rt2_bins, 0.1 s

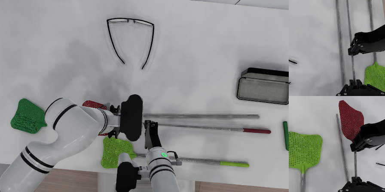R 329 3 70, 43 17 -89, 90 -14 41, 4. L 337 85 87, -16 -16 -97, -99 6 15, 10. Camera 454 -5 860, -5 2 -100, 1 -100 -2

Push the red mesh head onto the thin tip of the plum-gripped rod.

0 128 128 128 128 128 128 255 128 126 127 128 128 128 255
